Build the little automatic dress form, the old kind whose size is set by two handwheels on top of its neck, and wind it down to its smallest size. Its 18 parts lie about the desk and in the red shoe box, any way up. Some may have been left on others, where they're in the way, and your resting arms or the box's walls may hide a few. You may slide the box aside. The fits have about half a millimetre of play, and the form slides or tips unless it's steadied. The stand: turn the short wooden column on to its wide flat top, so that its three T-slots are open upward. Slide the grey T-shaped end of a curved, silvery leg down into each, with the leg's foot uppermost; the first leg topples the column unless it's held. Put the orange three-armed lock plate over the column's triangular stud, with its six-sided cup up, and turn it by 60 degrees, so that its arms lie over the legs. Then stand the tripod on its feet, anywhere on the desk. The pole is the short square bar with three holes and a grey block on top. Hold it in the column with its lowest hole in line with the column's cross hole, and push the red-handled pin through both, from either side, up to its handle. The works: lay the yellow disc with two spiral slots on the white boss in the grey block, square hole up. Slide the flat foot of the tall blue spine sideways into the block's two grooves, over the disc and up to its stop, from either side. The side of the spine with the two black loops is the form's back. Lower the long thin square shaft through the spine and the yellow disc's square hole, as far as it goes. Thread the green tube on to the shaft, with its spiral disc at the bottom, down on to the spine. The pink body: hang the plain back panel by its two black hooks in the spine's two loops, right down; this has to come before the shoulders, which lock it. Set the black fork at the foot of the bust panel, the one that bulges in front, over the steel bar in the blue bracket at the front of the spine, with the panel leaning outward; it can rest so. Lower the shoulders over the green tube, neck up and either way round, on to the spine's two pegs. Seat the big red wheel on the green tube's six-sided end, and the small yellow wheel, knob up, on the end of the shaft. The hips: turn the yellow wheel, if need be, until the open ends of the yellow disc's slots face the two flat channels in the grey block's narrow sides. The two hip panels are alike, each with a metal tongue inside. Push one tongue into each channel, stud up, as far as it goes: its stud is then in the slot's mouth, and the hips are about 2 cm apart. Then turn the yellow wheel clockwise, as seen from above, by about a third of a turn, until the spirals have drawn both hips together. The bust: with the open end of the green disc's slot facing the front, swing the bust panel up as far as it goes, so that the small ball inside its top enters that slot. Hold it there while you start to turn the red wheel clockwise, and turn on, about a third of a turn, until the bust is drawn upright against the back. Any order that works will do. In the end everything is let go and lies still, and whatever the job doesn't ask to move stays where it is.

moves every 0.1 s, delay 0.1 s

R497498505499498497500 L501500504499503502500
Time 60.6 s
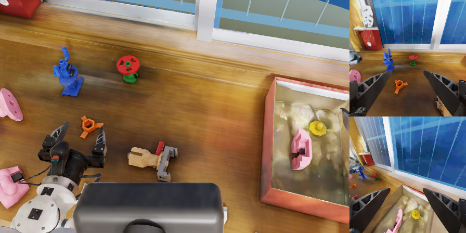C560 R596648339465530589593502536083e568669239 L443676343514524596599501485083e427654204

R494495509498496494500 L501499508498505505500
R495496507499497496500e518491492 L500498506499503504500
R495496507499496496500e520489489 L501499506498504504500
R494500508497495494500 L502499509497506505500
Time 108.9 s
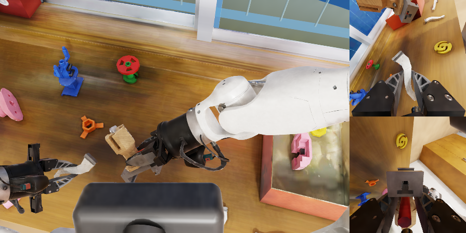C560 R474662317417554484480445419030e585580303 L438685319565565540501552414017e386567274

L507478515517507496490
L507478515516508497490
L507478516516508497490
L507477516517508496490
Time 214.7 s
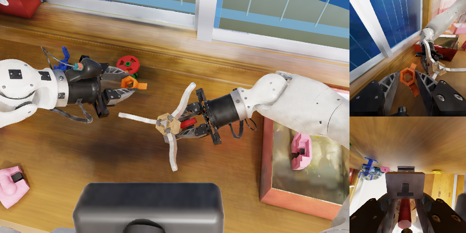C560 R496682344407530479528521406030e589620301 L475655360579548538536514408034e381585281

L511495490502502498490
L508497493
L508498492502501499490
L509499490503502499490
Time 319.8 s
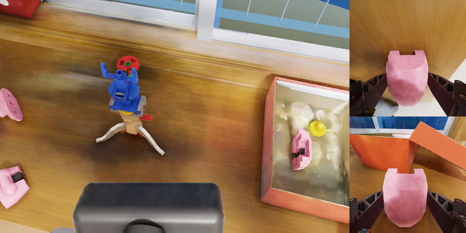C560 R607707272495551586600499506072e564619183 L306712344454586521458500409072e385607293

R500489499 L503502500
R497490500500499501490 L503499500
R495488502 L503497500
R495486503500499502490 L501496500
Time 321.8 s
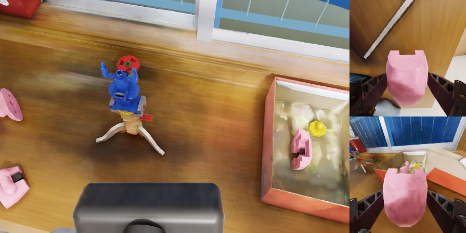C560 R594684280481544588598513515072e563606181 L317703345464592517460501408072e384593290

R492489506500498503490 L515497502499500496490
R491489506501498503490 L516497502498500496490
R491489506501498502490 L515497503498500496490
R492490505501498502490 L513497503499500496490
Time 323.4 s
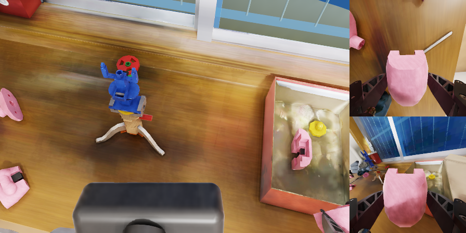C560 R580669290464534587593526528072e565602181 L341699348487599509463504407072e385586290

R489491507501497503490 L514496503499500497490
R489491506501496502490 L515497502499500497490
R489491506501496502490 L516497503499500496490
R491492506501497502490 L514497503499500496490
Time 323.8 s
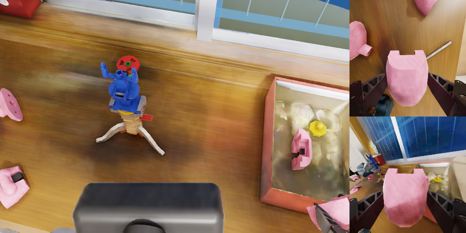C560 R576666293459532586590529532072e567601182 L346698349493599507463504407072e386585290

R490493506501497502490 L513496503499500496490
R489492507501496502490 L515496503498500496490
R488491508501496502490 L515496503498500496490
R489491508501496502490 L514496503499500496490
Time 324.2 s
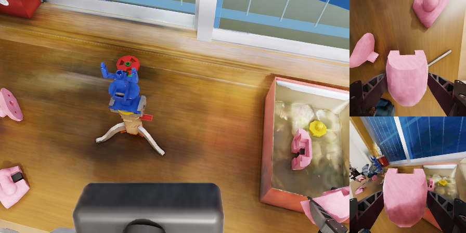C560 R571663296455530584588531536072e569602183 L352697349499600505464505407072e386585291

R489492508501496502490 L513497502499500497490
R489492508502496502490 L515496503499500496490
R489492508502497502490 L516496503498500496490
R489492506501497502490 L513497502499500497490
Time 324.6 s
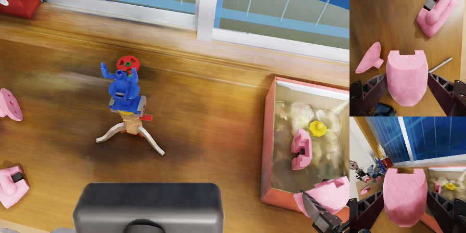C560 R567660299450527582585533541072e572602184 L358696350505600504465505406072e387584291

R489493507501496502490 L513497503499500497490
R489493508502496501490 L515497501498500496490
R488493508502496501490 L515497502498500496490
R488493508501496501490 L515497503499500496490
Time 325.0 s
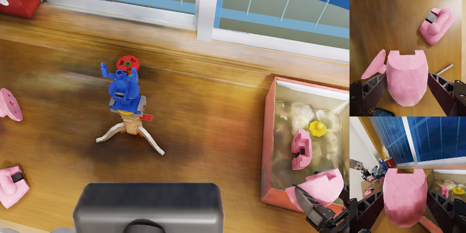C560 R563657301445525580582534546072e575603185 L364695351511599502466505406072e387584292

R489493508501496501490 L514497503499500496490
R489493508502496501490 L515496502499500496490
R488493508502496502490 L514496502498500496490
R489494508501496502490 L514497502498500496490
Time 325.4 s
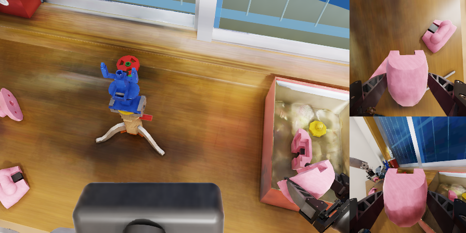C560 R558655304440522577579534551072e578605187 L370693351517599500467506406072e388584292

R489495508501496501490 L513497502499500497490
R489495508501496500490 L514497502499500497490
R488495508501496501490 L516497502499500496490
R487495508502496501490 L515497502498500496490e498503499
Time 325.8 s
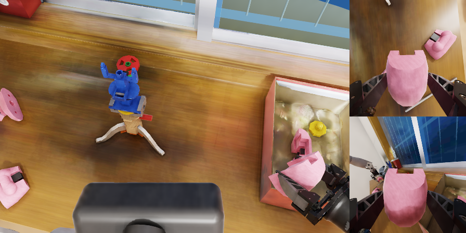C560 R554653308436521574575534556072e583607190 L375692352522598499468506406072e388584293

R487495508502495501490 L515497501498500496490
R487495508501495501490 L514497503499500496490
R488495508501496500490 L514497501499500496490
R489496507501496500490 L513497501499500497490
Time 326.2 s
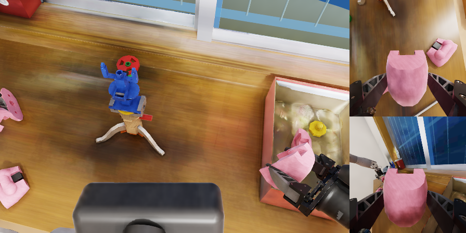C560 R549652311431519570571534561072e587609194 L381691353528596497468506405072e388585293

R489497507501496500490 L514497502499500496490
R488497508501496500490 L515497502498500496490
R487497508501495500490 L514497502498500496490
R487497508502495500490 L514497502499500496490
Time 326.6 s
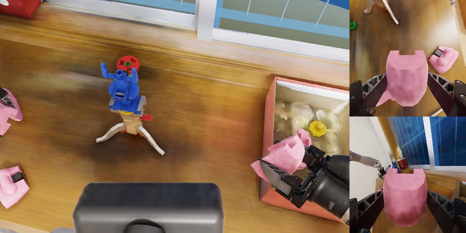C560 R544650314427518566568533566072e592611198 L387690353534594495469506405072e388585294

R488498509502496500490 L514497502499500497490e498504499
R488498508501496500490 L516497501498500496490e498504499
R488498508501495500490 L516497501498500495490
R489498507501496500490 L512498501499500497490
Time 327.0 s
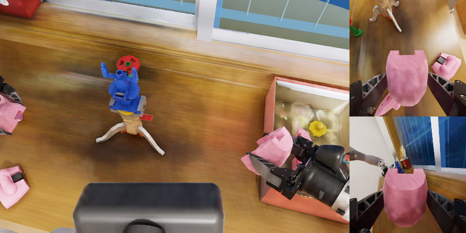C560 R539650317423517561563531571072e597613204 L393689354540592494470506405072e388586294

R489499508501496500490 L512497502499500497490
R488500508501496499490 L515497502499500496490
R488500508501496499490 L515497502498500496490
R488500508501496499490 L515497501498500496490
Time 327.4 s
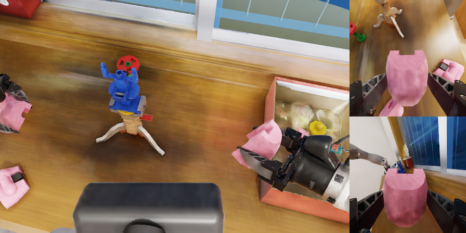C560 R535650320420518557559529575072e602614211 L398688355545589493471506404072e389587295

R488500508501496499490 L514497502499500496490
R488500508502496499490 L515497502499500496490
R488500508502496499490 L515497501498501496490
R489500508501496499490 L514497501498501497490e498505500
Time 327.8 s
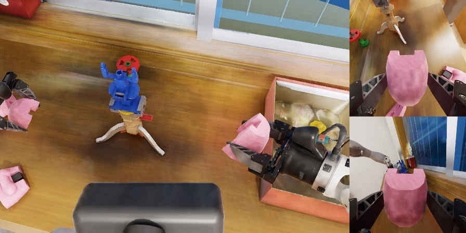C560 R530650324417518553556527579072e607614219 L404686355550586491472506404072e389588296

R489501508501496499490 L513498502499500497490e497505499
R489502508501496498490 L514497502499499496490
R488502508501496498490 L515497500498500496490
R488502508501496498490 L516497501498500496490
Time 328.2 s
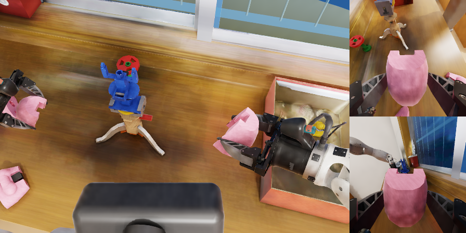C560 R525651327414519548551524582072e611613228 L410685356555583490473506404072e389589296

R488503508501496498490 L515497501499500496490
R488502508501496498490 L514497501499500496490
R488502508501496498490 L516497501498500496490
R490502507501497499490 L514498501498500496490
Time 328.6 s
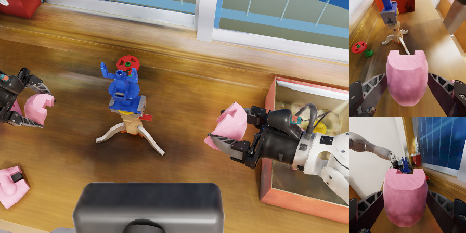C560 R520652330412522543547522585072e613610239 L416684357560579489474506404072e390590297

R490504507501497498490 L513498502499500496490
R489505508501497497490 L514498501499500497490
R489504508501497498490 L516497501498501496490
R489505507501497498490 L516496501498501496490
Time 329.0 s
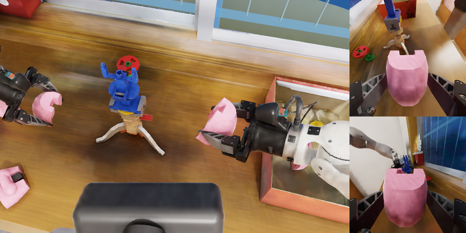C560 R516653333411524540544519588072e615606249 L421683357564576488475506403072e391591298

R489506507501497497490 L514497502499500496490
R489506507500496497490 L515497502499500496490
R489506507500496497490 L515498500498500496490
R490504507501497498490 L514497501498500497490
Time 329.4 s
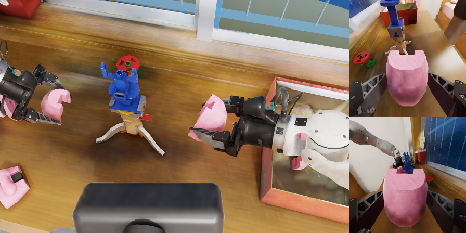C560 R511655336410527535540516590072e614602259 L427682358569571487476506403072e392592300

R490505507501498498490 L513498501499500497490
R490507507501498497490 L515497502499500496490
R489507507501497497490 L516497501498500496490
R489507508501497497490 L516497501498501496490
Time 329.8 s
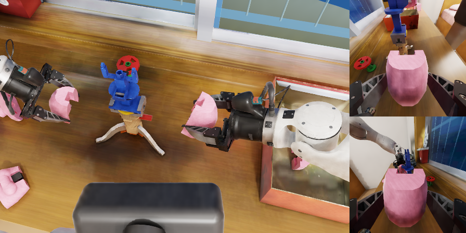C560 R507657339410530532537513592072e612599268 L433681359573567486477505403072e393593301

R489507508501498497490 L515497501499500496490
R489507507501498497490 L514497501499500496490
R489507507500497497490 L516497501498500495490
R490506506500498498490 L514498501498501496490
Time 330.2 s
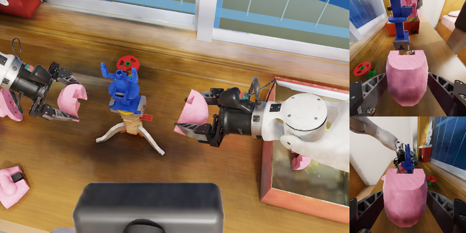C560 R503660342411534529534510593072e609597277 L439679359577562485478505403072e394595302

R491507506501498498490 L512498501499500497490
R490508506501498497490 L513497502499500497490
R490508507501498497490 L514497501499500497490
R490508507501498497490 L514498500499500497490
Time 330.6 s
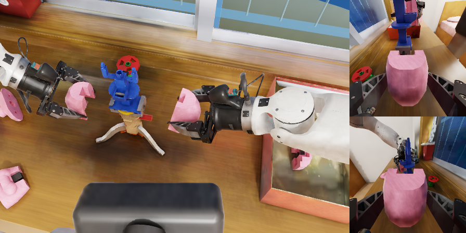C560 R499663345411537527532507595072e605596284 L444678360580558485478504402072e395596304

R490509507501498497490 L514497500499500496490
R489509507501498497490 L515497500498501496490
R489509507500498497490 L514498501498501497490
R491507506500499497490 L512498501499500497490
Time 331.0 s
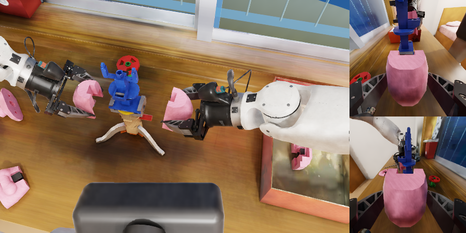C560 R495667348412541525529504596072e601595290 L449677361583553484479504402072e396597305

R491507506501499497490 L510498500
R490508506501498497490 L509499499
R490509506501498497490 L509499499
R491508505 L508499499499500499490
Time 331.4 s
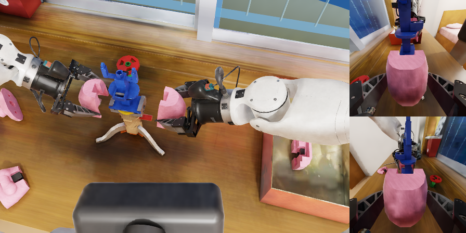C560 R491670351414544524527502596072e597595296 L453677361584551484479504402072e397598306

R492507504500499498490 L507499498
R493506504500499498490e490497510 L507500498
R493504504501499498490 L506499499
R495504504 L506499499
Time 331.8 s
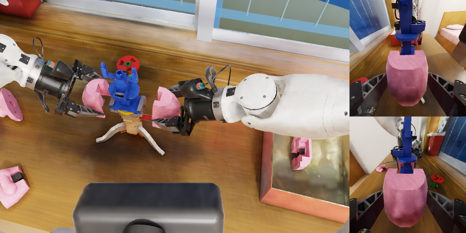C560 R488672352415547522526500597072e594595300 L455676361585550484480503402072e397597306

R495504504500499498490 L505499499500501499490
R495504503 L505500498
R496502502 L504500499
R496503501500499500490 L503500499
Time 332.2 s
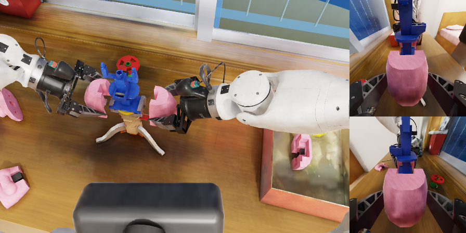C560 R486674354416549522525499597072e591595302 L456676360585550484480503402072e397598306

R495502501 L502500499
R495501500 L502500499
R495501500500500499490
R495501501
